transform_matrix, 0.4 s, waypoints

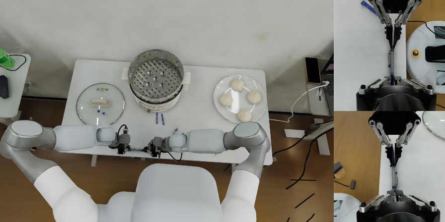R 337 122 12, -1 63 -77, 100 2 0, 5. L 335 198 13, 1 -26 -96, -100 -2 -1, 8. Camera 59 -9 1381, 35 1 -93, 7 -100 1
right matrix: -0.011 1.000 -0.011 0.337 0.773 0.016 0.634 0.122 0.634 -0.001 -0.773 0.012; gripper: 0.005
left matrix: 0.016 -1.000 0.011 0.335 -0.965 -0.018 -0.263 0.198 0.263 -0.007 -0.965 0.013; gripper: 0.008

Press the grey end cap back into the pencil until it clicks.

right matrix: -0.008 1.000 -0.012 0.336 0.770 0.014 0.638 0.126 0.638 -0.004 -0.770 0.011; gripper: 0.000
left matrix: 0.018 -1.000 0.009 0.334 -0.965 -0.020 -0.260 0.198 0.260 -0.004 -0.966 0.012; gripper: 0.000
